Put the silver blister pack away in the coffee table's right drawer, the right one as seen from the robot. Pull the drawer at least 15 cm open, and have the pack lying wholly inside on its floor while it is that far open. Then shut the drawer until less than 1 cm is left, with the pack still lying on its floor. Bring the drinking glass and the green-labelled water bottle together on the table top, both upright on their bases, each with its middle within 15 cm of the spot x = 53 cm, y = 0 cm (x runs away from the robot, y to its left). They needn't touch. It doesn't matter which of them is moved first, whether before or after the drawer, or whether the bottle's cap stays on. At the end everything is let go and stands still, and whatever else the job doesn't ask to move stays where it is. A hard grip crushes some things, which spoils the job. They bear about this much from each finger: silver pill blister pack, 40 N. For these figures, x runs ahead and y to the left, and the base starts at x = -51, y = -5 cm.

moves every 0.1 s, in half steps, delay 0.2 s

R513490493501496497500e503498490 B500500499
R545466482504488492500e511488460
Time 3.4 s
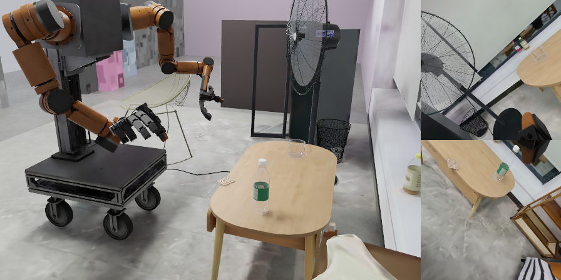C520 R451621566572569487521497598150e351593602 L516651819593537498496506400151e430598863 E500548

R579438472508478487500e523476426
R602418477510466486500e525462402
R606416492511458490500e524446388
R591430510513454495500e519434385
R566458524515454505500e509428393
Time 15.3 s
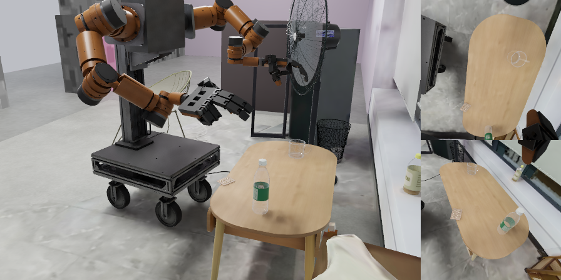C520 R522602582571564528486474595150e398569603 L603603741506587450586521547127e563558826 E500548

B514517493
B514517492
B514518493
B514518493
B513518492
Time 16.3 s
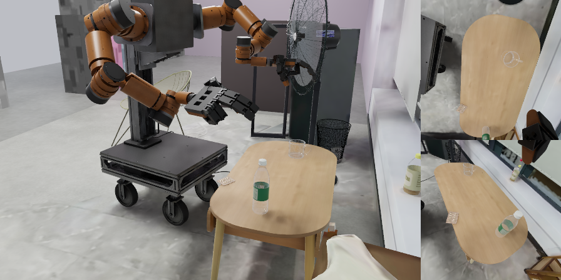C520 R528602583572564526488474596150e404569608 L613603739505587450587521545127e575558826 E500548

hold
hold
hold
hold
hold
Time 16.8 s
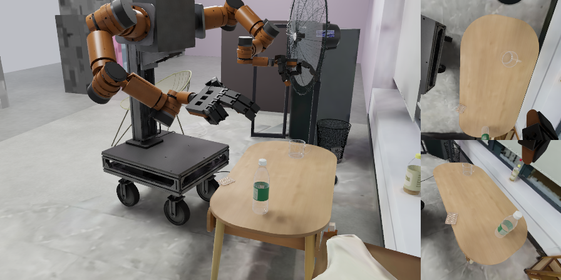C520 R528602583572564526489474596150e405571609 L614603739504587450587521544127e577559826 E500548

R500514500e499514498 L500514500e500514500
R500528500e499528498 L500528500e500528500
R498534501e498536494 L499536503e504536499
R500536500e498540494 L500538500e504540499
R500536500e499538498 L500536500e502538499
R500534500e498538494 L498534501e506536498
R500536500e500540493 L500536500e506540498
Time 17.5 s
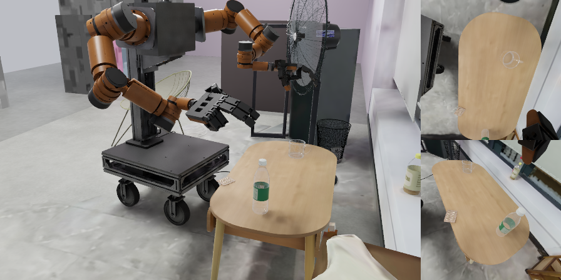C520 R528609583572564526489474596150e405577609 L614610739504587450587521544127e576566826 E500548

R500536500e499538496 L500536500e502538499
R500536500e498540494 L498536501e506538498
R500538500e497542492 L502538499e508540497
R500536500e498540494 L502536499e504538499
R500534500e499540491 L498534501e508538497
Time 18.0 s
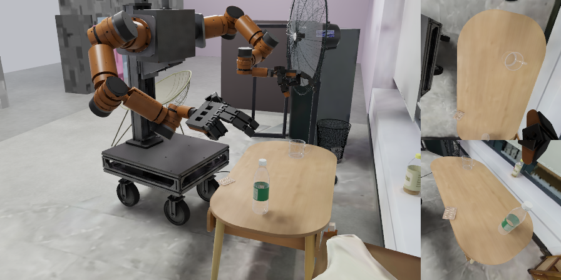C520 R528618583572564526489474596150e405585609 L615619739505587450587521544128e576574826 E500548

R499536498e499542491 L500536500e508540497
R500536500e498540494 L500536500e506540498
R500536500e499538498 L500538500e502538499
R500534500e498538494 L499536503e506538498
R500536500e500542493 L500536500e506540498
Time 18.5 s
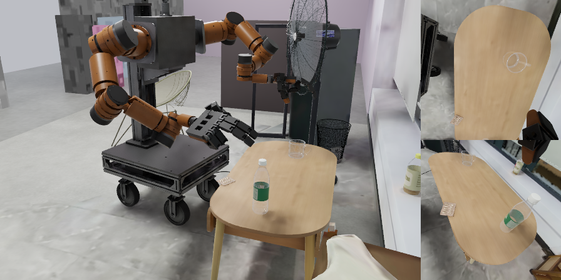C520 R528627583572564526489474596150e405594609 L615628739504587450587521544128e576583826 E500548

R500536500e499538496 L502536499e502538499
R500536500e500540493 L498536501e506538498
R500538500e500542493 L500538500e508540497
R500536500e499540496 L500536500e503538498
R500534500e499540491 L498534501e508538497
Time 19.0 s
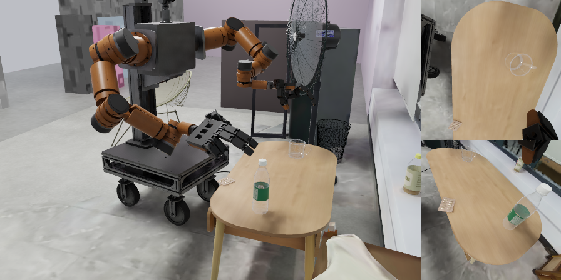C520 R528636583572564526489474596150e405603609 L615637739504587450587521544128e576592826 E500548

R500536500e499542491 L500536500e508542497
R500536500e498540494 L500536500e504540499
R500536500e499538498 L500538500e502538499
R500536500e498538494 L500536500e506536498
R500538500e498542494 L500536500e506540498
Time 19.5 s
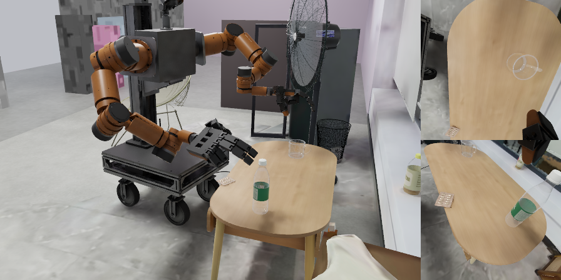C520 R528644583572564526489474596150e405612609 L614645739504587450587521544128e576601826 E500548

R500536500e498538497 L500536500e504538499
R500534500e499538491 L498536501e506538498
R500536500e499542491 L500536500e508540497
R500536500e499540496 L502536499e504538499
R500536500e499538498 L502536499e500538500
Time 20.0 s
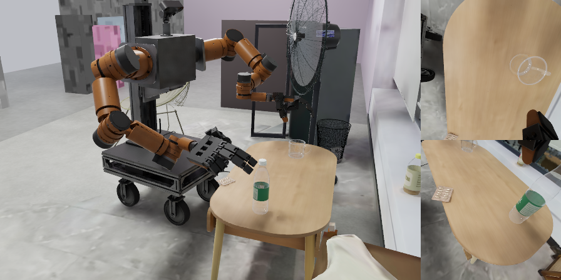C520 R528653583572564526489474596150e405620609 L614654739504587450587521544128e576609825 E500549

R500534500e498538494 L498536501e504536499
R500536500e498540494 L500538500e506538498
R500536500e499538498 L500536500e502538499
R500536500e498538494 L498536501e506538498
R500526500e498528494 L500524500e506528498
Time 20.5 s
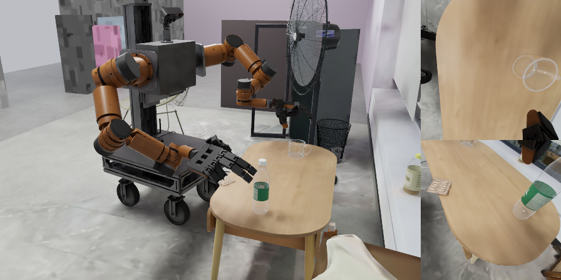C520 R528662583572564526489474596150e405628609 L615663739504587450587521544128e576617825 E500549

R500512500e499514496 L500512500e504514499
R500504500e498508497 L501506502e504506499
R500506500e498508497 L500506500e504508499
R500506500e498510494 L500506500e503508498
R500506500e498510494 L500506500e506510498
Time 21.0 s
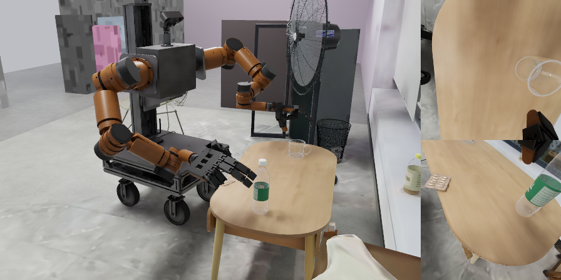C520 R528665583572564526489474596150e405633609 L615666739504587450587521544128e577621825 E500549

R500506500e499510491 L500506500e506510498
R500506500e499512491 L498508501e508510497
R500506500e499514491 L498508501e508510497
R500508500e498510497 L502508499e502510499
R500506500e499506498 L500506500e500506500
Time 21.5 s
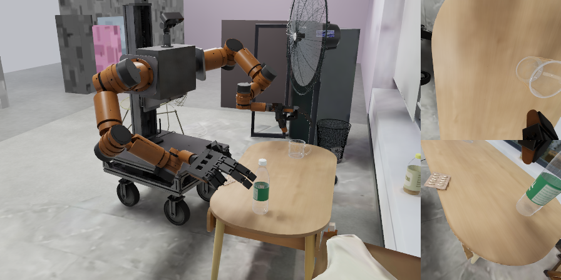C520 R528667583572564526489474596150e405634609 L615668739504587450587521544128e577623825 E500549

R500506500e499506498 L500506500e502506499
R500506500e498508497 L500506500e502508499
R500506500e499508496 L500506500e503508498
R500506500e498508494 L500506500e503508498
R500506500e498510494 L500506500e506510498
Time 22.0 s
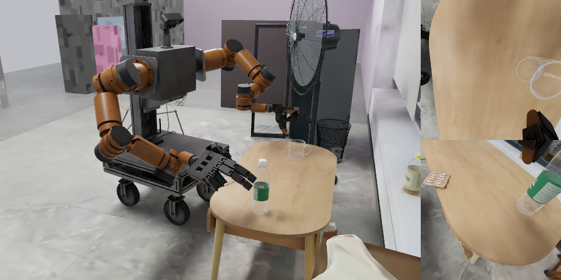C520 R528668583572564526489474596150e405635609 L615669739504587450587521544128e576624826 E500549

R500506500e498512494 L498506501e506510498
R500504500e499510491 L498504501e508508497
Re499508491 Le508506497
Re499508491 Le508506497
Re498508489 Le508506497
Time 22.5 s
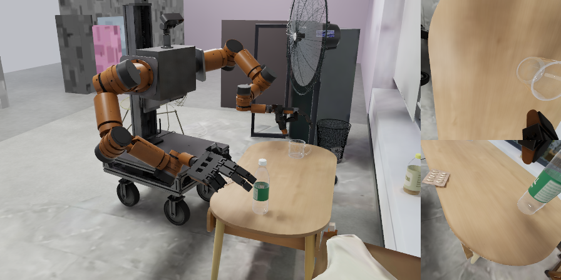C520 R528669583572564526489474596150e405636610 L615670739504587450587521544127e575625825 E500549

Re498508489 Le508506497
Re498508489 Le509506496
Re498508489 Le509506496
Re498508489 Le508506497
Re498508489 Le508506497
R510508493500500500470 L506514487
R520516487498500501470 L511526473
R547514502 L506550484
R571510518 L502570496
R575508522 L504572502
R571506520 L507564503
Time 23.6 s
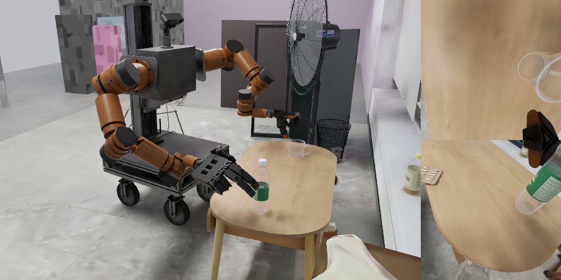C520 R536672582572565525490475596121e412637614 L616679734504586450588521543128e570627823 E500548

R552504509 L509544503
R535502498 L512528504
R517502496 L508512502
R506502501
R501502502
